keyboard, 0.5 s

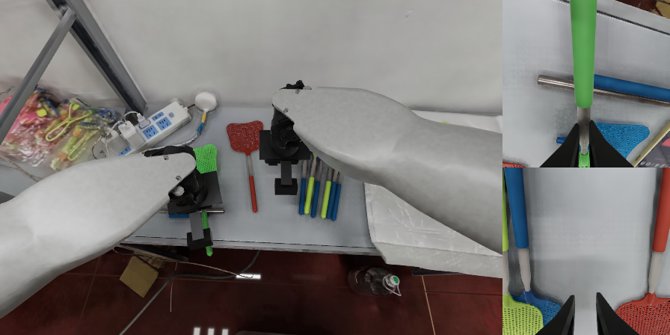R 59 511 267, 1 99 11, -100 1 2, 18. L -125 520 170, -4 99 13, -98 -1 -22, 8. Base. Head 0 58. Camera 572, -2 90 44, 100 2 0

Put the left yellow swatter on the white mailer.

R> d107 f7 i1 e11 l1 L> d50 r7 w71 e8 x8 B 0 0 -0.1
